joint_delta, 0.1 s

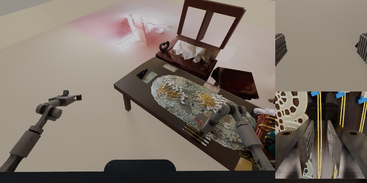R joints -93 94 107 -83 16 80 124, 390 -423 18, 0 1 -100, -75 66 0, 17. L joints 75 103 -95 -78 10 44 -18, 600 452 177, 72 2 -69, 1 -100 -2, 81. Torso joints 14. Base. Camera 64 2 912, 61 1 -79, 0 -100 -1

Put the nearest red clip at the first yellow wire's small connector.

R499477481481520519444503
